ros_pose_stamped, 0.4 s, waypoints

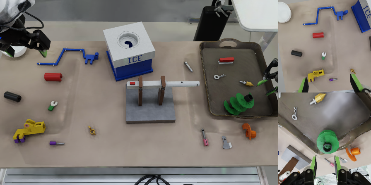R 424 -468 156, 0 44 -90, -72 -62 -30, 39. L 434 302 318, 20 0 -98, 0 -100 0, 85. Camera -13 -7 858, 51 -2 -86, -1 -100 2
right_pose: {position: {x: 0.4235, y: -0.4683, z: 0.1563}, orientation: {x: -0.897, y: 0.380, z: 0.090, w: 0.207}}
right_gripper: {position: 0.0389}
left_pose: {position: {x: 0.4345, y: 0.3018, z: 0.3176}, orientation: {x: 0.995, y: 0.000, z: 0.100, w: 0.001}}
left_gripper: {position: 0.0853}

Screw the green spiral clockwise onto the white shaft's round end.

right_pose: {position: {x: 0.4209, y: -0.4396, z: 0.0921}, orientation: {x: -0.897, y: 0.384, z: 0.088, w: 0.203}}
right_gripper: {position: 0.0390}
left_pose: {position: {x: 0.4346, y: 0.3020, z: 0.3178}, orientation: {x: 0.995, y: 0.000, z: 0.099, w: 0.001}}
